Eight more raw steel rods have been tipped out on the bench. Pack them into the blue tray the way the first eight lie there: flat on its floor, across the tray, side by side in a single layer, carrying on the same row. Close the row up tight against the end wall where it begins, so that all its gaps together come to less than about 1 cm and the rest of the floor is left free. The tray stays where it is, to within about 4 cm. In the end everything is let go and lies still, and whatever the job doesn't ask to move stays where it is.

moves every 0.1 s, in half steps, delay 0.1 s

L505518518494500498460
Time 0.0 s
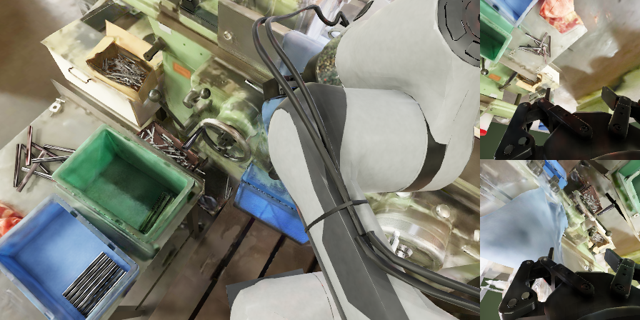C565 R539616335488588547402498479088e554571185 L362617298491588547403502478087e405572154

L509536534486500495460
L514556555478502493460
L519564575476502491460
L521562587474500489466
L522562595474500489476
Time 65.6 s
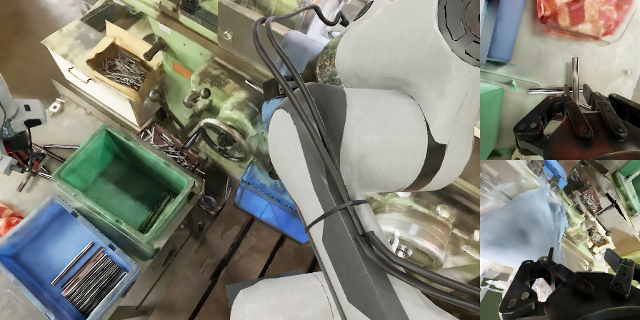C565 R539616335488588547402498479087e554571185 L385708329493598480405500532030e395559261

L502512508
L502508506
L504502504
L502498504
L502496504
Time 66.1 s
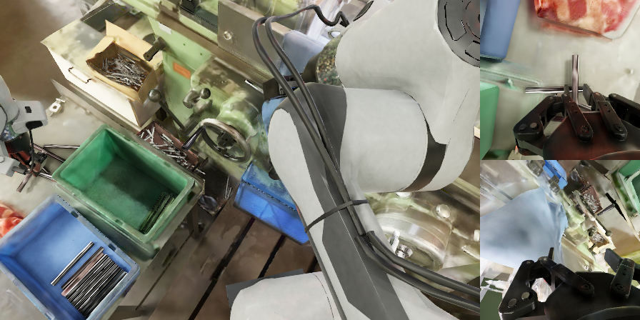C565 R539616335488588547402498479087e554571185 L385710329493598481405499531030e395560262

L502496504
L502496504
hold
hold
hold
hold
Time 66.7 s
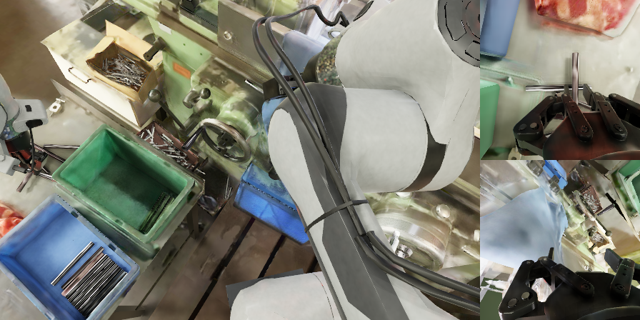C565 R539616335488588547402498479087e554571185 L385710330493598481405499531030e395560262

hold
L500500496498500500470
L500500496498500500470
L500500498498500500473
L500500496498500500483
L500500496498500500488
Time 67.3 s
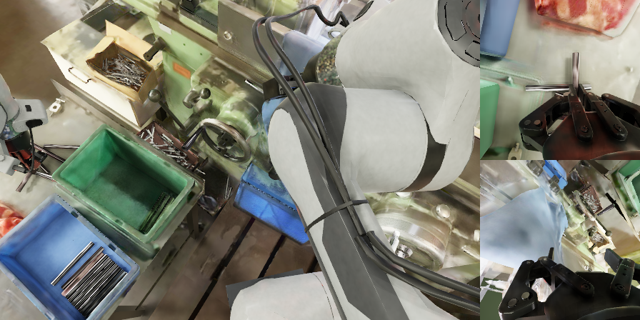C565 R539616335488588547402498479087e554571185 L385710330493598481405500531011e395560262

L500500498498500500488
L500500498498500500488
hold
hold
hold
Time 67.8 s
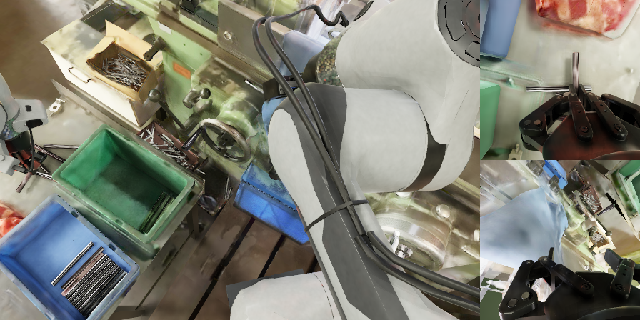C565 R539616335488588547402498479087e554571185 L385710330493598480405500531011e395560262

hold
L500472502
L500446500
L504402492504500502490
L511364484506500504490
L524344459508504506490
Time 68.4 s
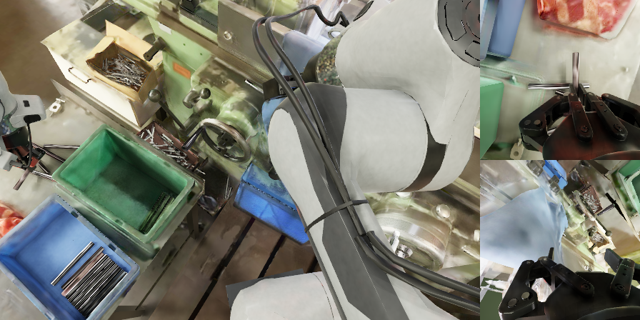C565 R539616335488588547402498479087e554571185 L386705330494598479405500531011e395558258

L535340433510508510490
L548360400510514512490
L557382376510518512490
L555414372508516510490
L549436378508514510490
